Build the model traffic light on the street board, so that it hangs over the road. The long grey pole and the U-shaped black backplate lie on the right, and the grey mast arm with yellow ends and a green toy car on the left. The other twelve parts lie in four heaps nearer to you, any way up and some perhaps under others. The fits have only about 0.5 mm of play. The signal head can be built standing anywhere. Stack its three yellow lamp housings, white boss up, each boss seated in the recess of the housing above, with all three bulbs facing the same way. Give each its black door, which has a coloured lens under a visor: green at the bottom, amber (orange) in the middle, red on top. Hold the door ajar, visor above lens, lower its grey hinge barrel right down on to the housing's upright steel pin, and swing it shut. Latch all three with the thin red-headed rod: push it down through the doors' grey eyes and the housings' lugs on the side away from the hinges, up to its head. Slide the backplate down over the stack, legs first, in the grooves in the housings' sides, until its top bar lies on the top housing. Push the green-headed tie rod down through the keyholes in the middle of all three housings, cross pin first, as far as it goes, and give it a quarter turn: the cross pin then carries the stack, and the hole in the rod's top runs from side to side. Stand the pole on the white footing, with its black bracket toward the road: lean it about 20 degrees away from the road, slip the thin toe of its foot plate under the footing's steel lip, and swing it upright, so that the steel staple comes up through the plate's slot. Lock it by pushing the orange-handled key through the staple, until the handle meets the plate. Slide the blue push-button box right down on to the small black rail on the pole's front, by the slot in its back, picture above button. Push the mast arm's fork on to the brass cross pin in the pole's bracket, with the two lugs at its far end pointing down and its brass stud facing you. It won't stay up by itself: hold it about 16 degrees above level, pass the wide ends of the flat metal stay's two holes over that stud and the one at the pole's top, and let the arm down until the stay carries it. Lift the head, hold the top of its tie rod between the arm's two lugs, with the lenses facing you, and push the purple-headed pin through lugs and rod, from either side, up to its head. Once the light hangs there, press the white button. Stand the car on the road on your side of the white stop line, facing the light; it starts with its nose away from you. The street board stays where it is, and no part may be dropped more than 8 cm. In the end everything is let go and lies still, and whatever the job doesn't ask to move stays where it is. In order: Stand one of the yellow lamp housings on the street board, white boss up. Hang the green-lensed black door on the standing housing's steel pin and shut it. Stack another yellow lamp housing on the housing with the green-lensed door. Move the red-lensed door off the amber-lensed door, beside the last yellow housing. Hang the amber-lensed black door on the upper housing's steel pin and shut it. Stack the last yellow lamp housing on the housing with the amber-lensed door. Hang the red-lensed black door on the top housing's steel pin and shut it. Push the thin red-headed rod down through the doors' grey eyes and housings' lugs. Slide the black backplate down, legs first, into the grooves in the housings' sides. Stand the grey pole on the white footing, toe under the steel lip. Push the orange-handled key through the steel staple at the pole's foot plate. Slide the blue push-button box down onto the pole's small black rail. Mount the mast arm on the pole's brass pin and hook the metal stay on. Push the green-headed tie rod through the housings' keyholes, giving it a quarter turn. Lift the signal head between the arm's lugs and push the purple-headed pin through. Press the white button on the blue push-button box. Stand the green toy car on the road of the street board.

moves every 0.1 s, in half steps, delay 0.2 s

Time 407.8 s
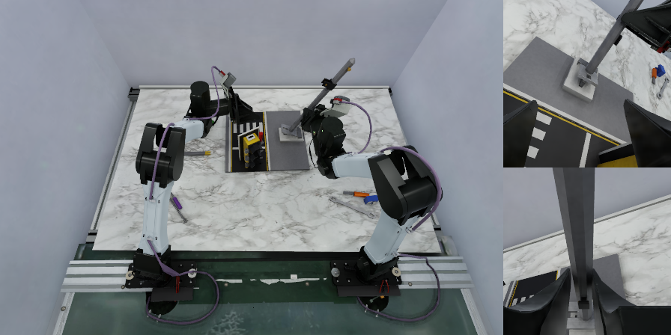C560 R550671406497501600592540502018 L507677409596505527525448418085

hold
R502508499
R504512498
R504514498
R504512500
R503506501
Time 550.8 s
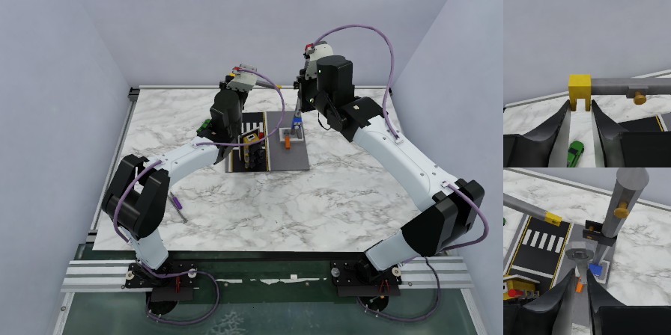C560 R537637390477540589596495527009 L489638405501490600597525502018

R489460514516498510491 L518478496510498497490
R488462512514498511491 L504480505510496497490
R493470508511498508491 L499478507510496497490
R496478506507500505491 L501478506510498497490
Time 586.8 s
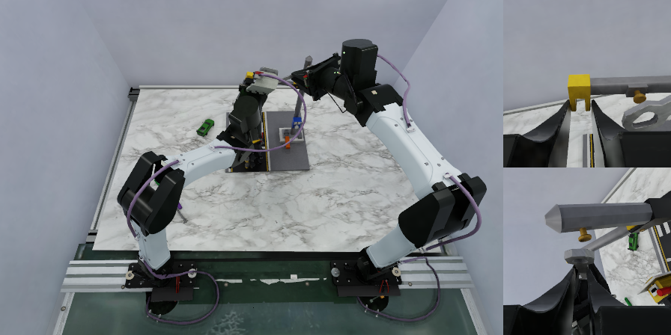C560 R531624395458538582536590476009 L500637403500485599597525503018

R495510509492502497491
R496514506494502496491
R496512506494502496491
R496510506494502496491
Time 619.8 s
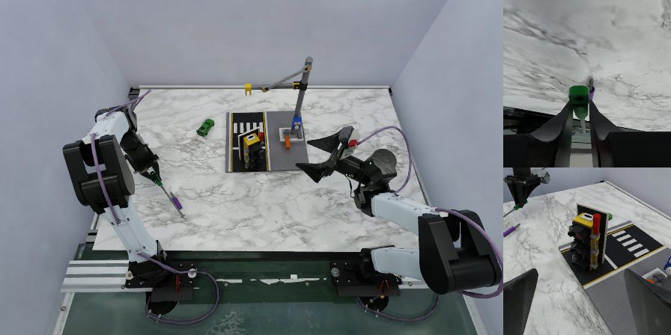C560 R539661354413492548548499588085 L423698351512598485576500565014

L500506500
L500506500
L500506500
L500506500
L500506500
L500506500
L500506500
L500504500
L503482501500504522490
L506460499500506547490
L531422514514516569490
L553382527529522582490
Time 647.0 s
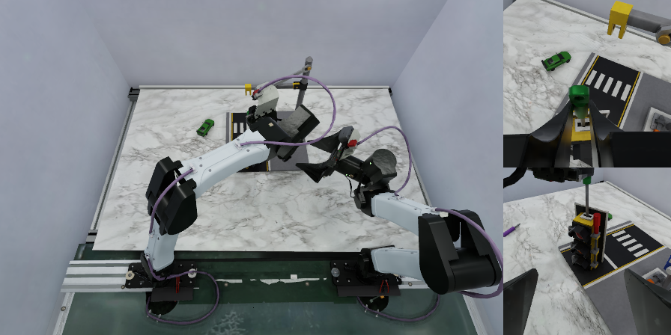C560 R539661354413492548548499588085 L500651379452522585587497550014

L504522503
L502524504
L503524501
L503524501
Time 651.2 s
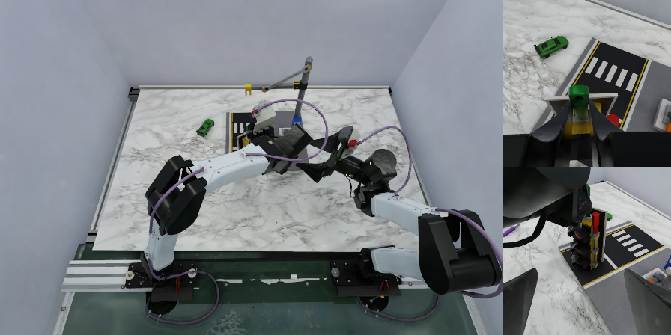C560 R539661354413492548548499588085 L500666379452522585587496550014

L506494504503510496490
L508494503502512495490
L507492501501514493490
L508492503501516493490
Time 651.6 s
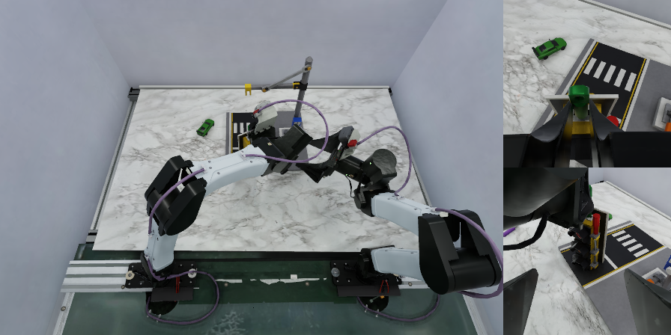C560 R539661354413492548548499588085 L501666379454521586588497547014

L508492503501518493490
L508490503501520493490
L509490505501522493490
L509490505499524494490
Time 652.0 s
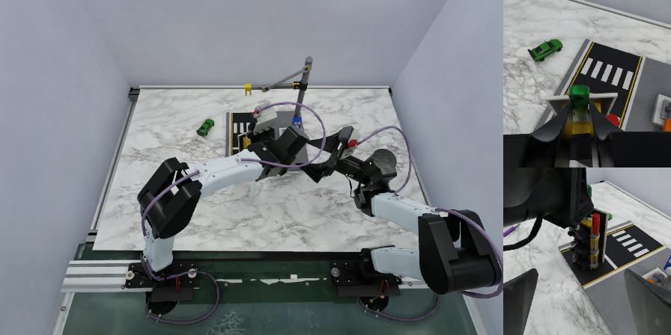C560 R539661354413492548548499588085 L501666379459520589590497543014

L511490504499526494490
L512488505499530494490
L513488505500532496490
L517486503502538495490
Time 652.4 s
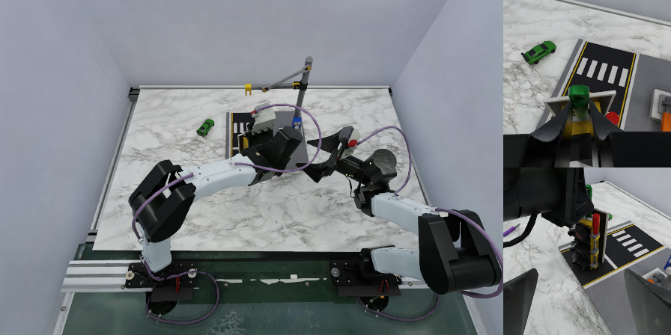C560 R539661354413492548548499588085 L501666379466521592594498535014

L519486502502542495490
L518486500502546495490
L520488499500548496490
L519488498501548497490
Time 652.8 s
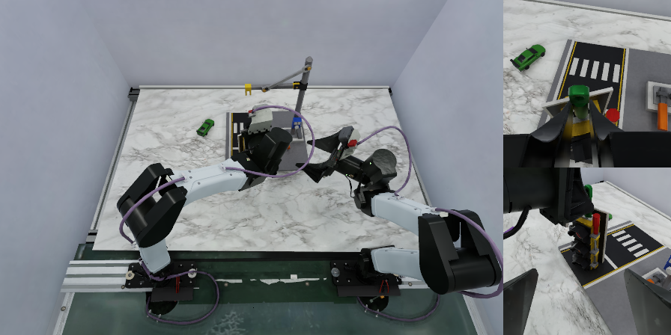C560 R539661354413492548548499588085 L502666380480522595598498521014

L521488497503548496490
L520490495503548496490
L517490494503546496490
L516492492501546497490
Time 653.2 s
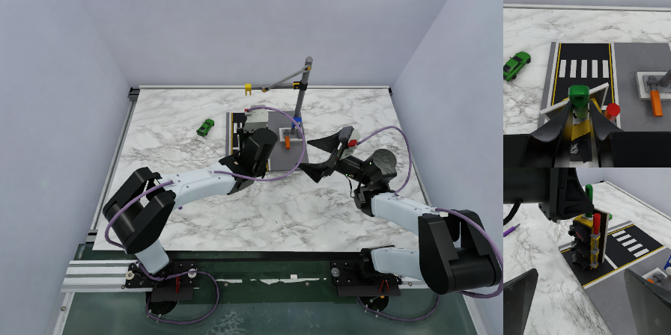C560 R539661354413492548548499588085 L502666380497522597600498503014

L516492492501544497490
L515492490501544497490
L514492489503544496490
L514494487502542495490
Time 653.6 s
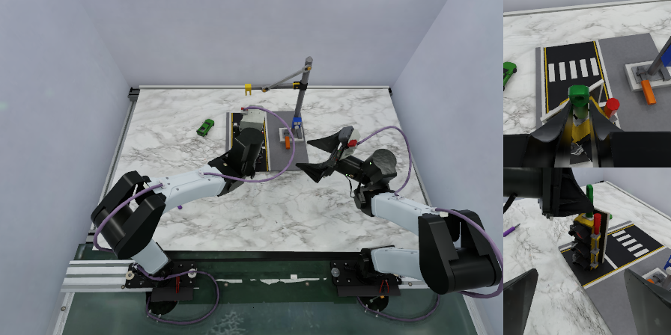C560 R539661354413492548548499588085 L503666380514523596599499486014

L514494487502542495490
L514494487501542497490
L513494485501542497490
L510494484501540497490
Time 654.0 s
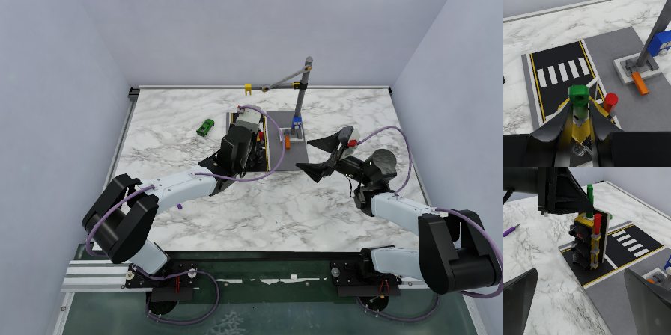C560 R539661354413492548548499588085 L503666380530523593595498470014

L507496483503538496490
L506496484503538496490
L507496483501538497490
L506496484501538497490
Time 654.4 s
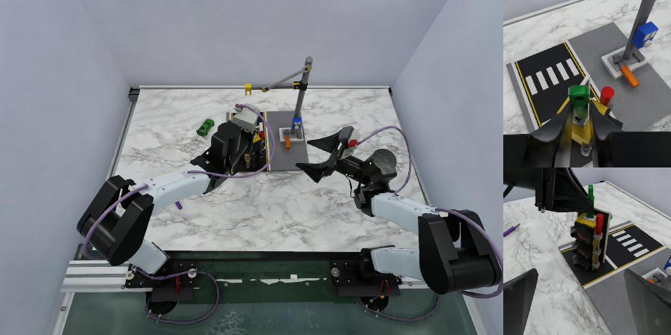C560 R539661354413492548548499588085 L504666379544523587589498455014

L505496482501536497490
L502496481501536497490
L502496481501536497490
L504496480501536497490
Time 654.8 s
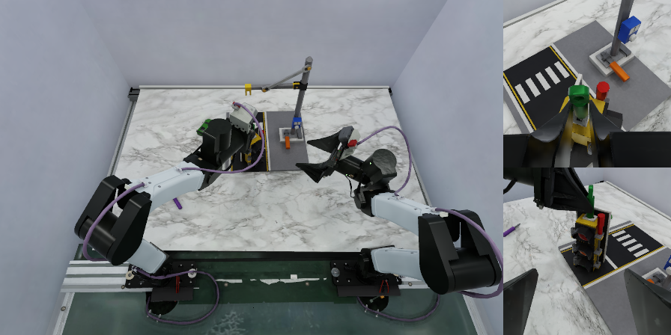C560 R539661354413492548548499588085 L504666379557523579581497442014

L506496479502538499490
L507496479501538497490
L507498479499540498490
L508498480499538498490
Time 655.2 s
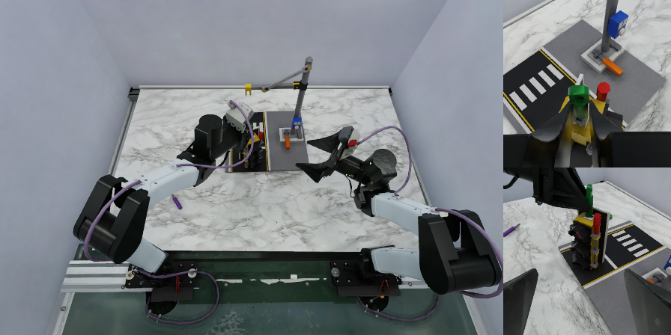C560 R539661354413492548548499588085 L503666379567523570573498431014

L509496482499538498490
L508496485499536498490
L506496486499532498490
L503496492499524498490
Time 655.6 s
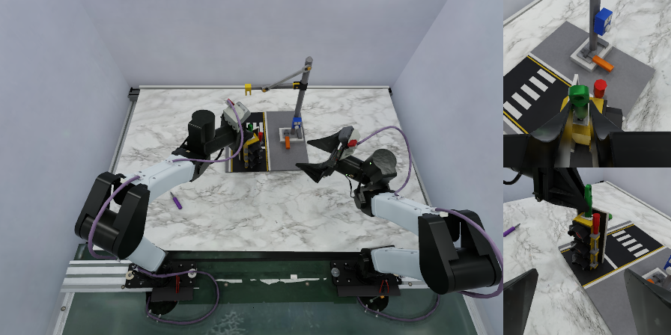C560 R539661354413492548548499588085 L503666378577522560562497422014

L498496496500518500490
L498496496500512500490
L498496496499508498490
L498496496
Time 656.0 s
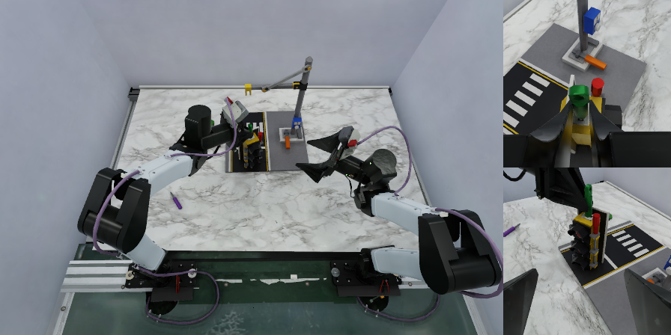C560 R539661354413492548548499588085 L503666378582522553554497416014

L499494498
L499496498
L499496498
L499496498
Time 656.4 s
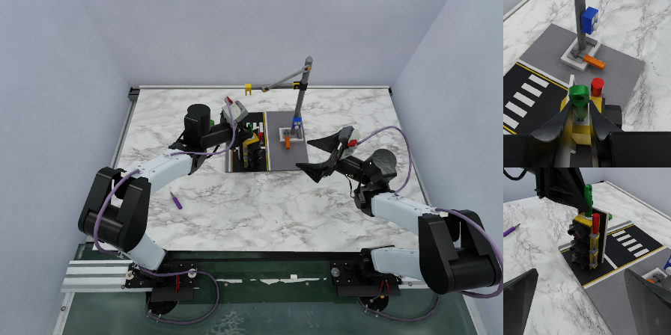C560 R539661354413492548548499588085 L503666378583522552554497416014

L501496497
L501496497
L501494497
L501496497
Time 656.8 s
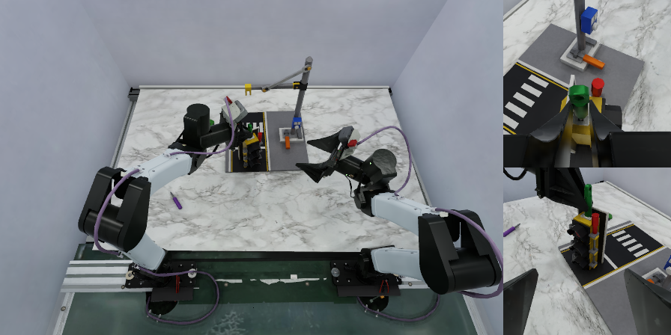C560 R539661354413492548548499588085 L503666378583522551553497415014

L501496497
L501496497
L501494497
L501494497
L501494497500504500490
L501492497500506500490
L501492497500512500490
L504494498500516500490
L504494500502518499490
L504494500504520500490
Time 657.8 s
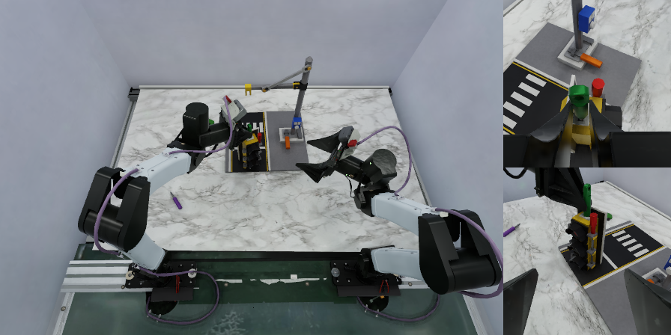C560 R539661354413492548548499588085 L503666378585523548550495414014

L505494497506516499490
L507494497507512501490
L507494497507508501490
L508494498507506501490
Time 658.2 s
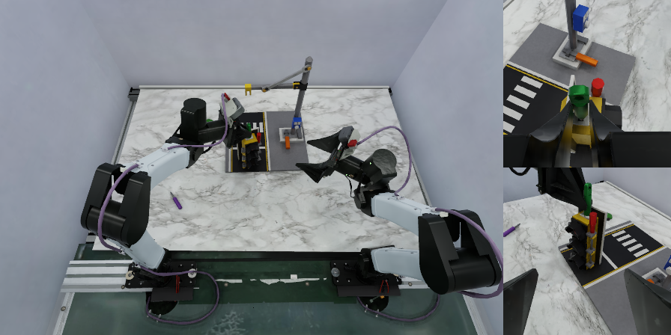C560 R539661354413492548548499588085 L502666378587523543545494411014

L506494499504506500490
L506494499504504500490
L506494499504504500490
L504494500
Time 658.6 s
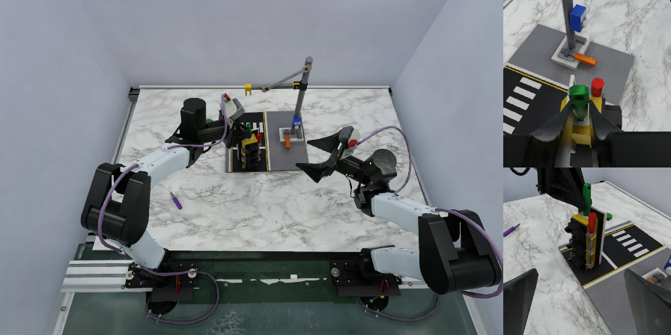C560 R539661354413492548548499588085 L502666378588523541544495410014

L505494502
L504494503
L502494504
L500494504
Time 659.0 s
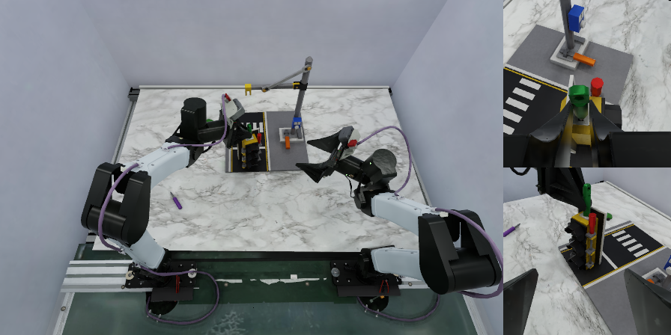C560 R539661354413492548548499588085 L503666378588523541543495410014

L500494504
L502494504
L501494502
L499494503
L499494503
L499496503
L500494500502500499514
L499494498500500500509
L499492498500500500512
L497490504
R502502526497526504460 L496484506501496502506
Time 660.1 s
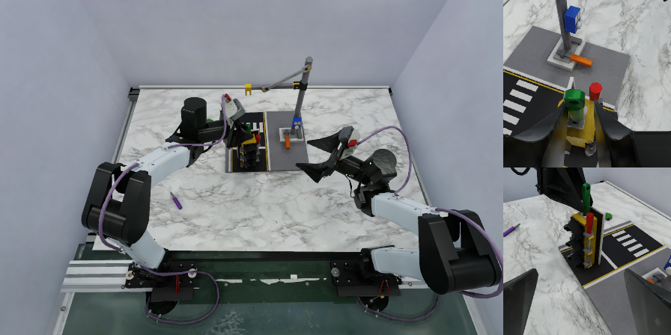C560 R539661354413492548548499588085 L503666377589523538540495409023

R501504553495552504460 L495478507501496502505
R489508561492570506470 L475480490497498504500
R475514554488576503500 L454480474491498504500
R468516544488578499500 L429478463483488506500
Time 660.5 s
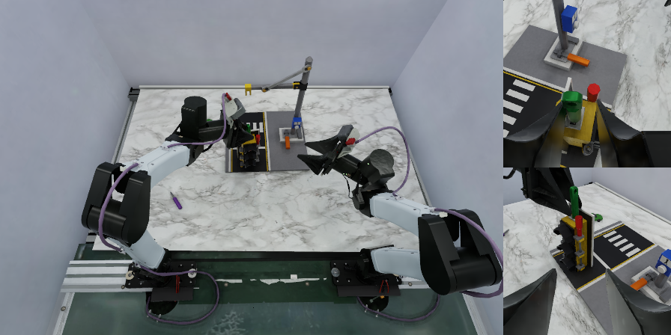C560 R537661358420491559560501580045 L503665376590524537539492408029

R470516539489578496500 L411474459475478508500
R467510536493578490500 L412486456463464511500
R462504541494578487500 L416510456450454516500
R441494533496568487500 L416534452434436519515
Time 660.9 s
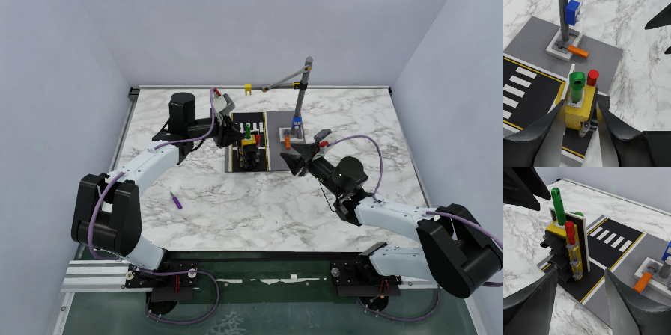C560 R525665360439497579579505562045 L494658372587527540545487412029

R425490525497558486500 L408544452425422525515
R423488533500536491500 L396538451427408529511
R427490542502516495500 L386528449432400533500
R463494538503508496500 L382522449443394534500
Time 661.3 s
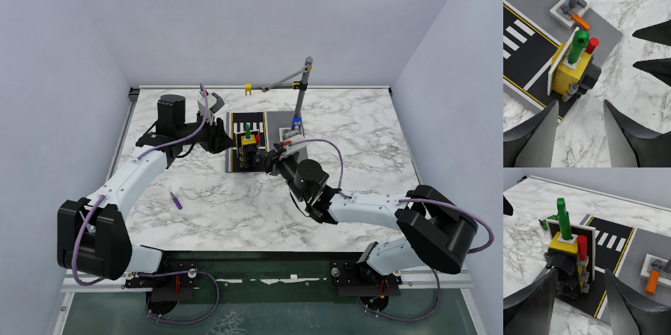C560 R509665362457502590590500543045 L485661366573547550567467433044

R485494523 L376522447451390537500
R499490512 L375528445466386539500
R501486511 L372526447476384543500
R501486511 L368528448495380545500
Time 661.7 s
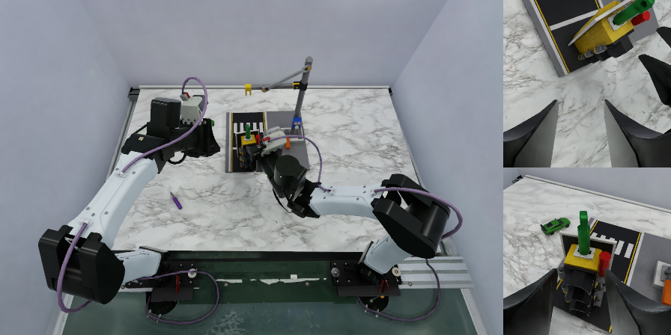C560 R504666365458503591591498542045 L471662359540568562592467478044

R500486509 L362532449509378547500
R500488509 L362546445526382545500
R501494506 L362550445540386545500
R502498504 L373558444557398544500
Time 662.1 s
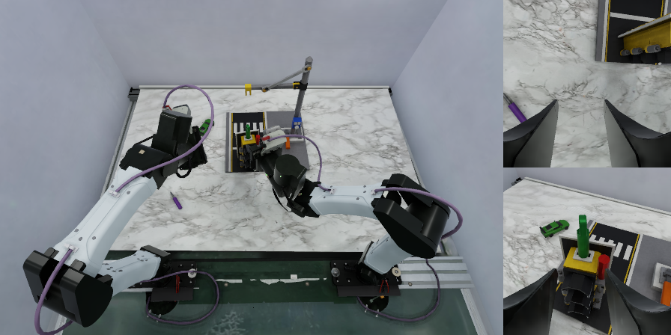C560 R504664366459501591591498541045 L460666352497572570595481523044

L383556448573408540500
L403568452576430537500
L417572458575448530500
L433578463547472533500
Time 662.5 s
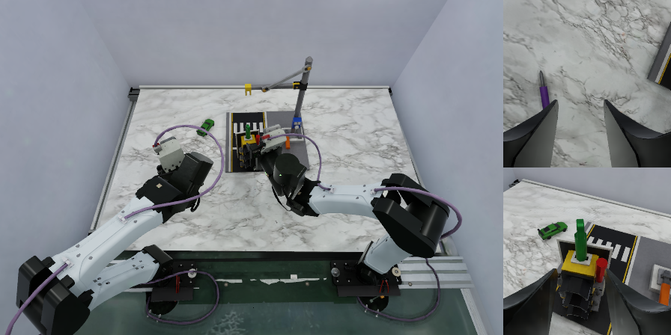C560 R504664367460501592592498540045 L449681341461555574585490552044

L443580465518488533500
L456542483510492526500
L463516493510492522500
L470492499515492517500
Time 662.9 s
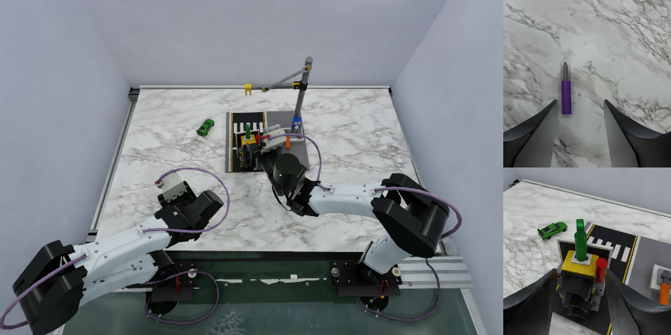C560 R504664367460501592592498540045 L444696334452544576583493556044

L471484501514492515500
L468486498513492518500
L467486496511492519500
L467488496510494520500
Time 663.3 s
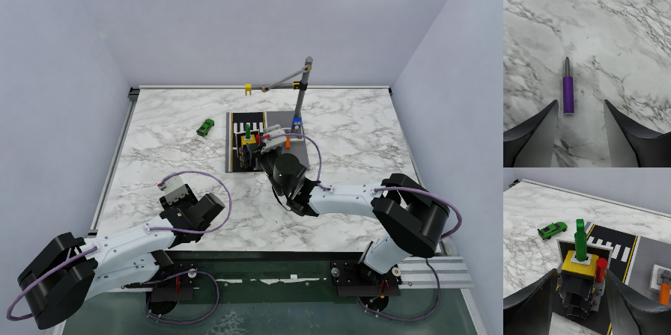C560 R504664367460501592592498540045 L444697335452543576582492556044

L474488497508494516500
L479488499506496513500
L487488500504498509500
L490492498503498507500
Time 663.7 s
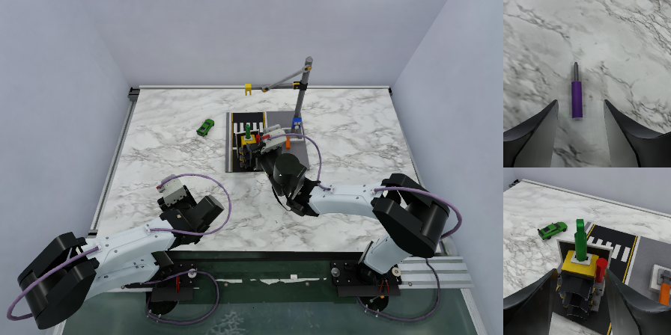C560 R504664367460501592592498540045 L441696334448538577581495558044

L495496498
hold
hold
hold
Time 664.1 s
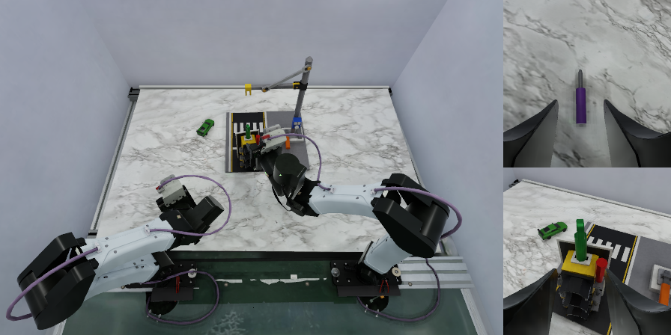C560 R504664367460501592592498540045 L440695334446534577581496558044

hold
hold
R502502504500508500481 L506516495503498492491
R503502505500518500481 L511530490506494486491
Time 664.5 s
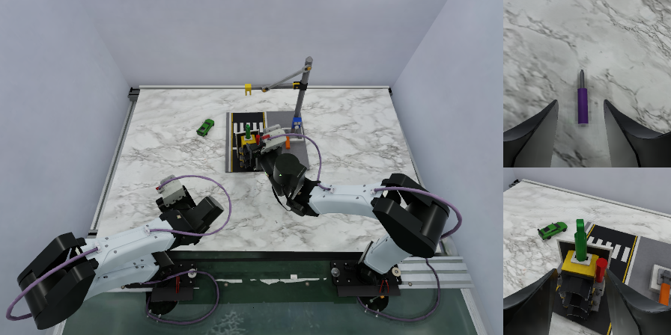C560 R504664367460501592592498540045 L440695334446534577581497558044

R499504507500524500486 L515544486505496488493
R495506509498526501500 L516552483500496496500
R490510503498524501500 L513544494499500498500
R490510503498522501500 L512534505499502498500
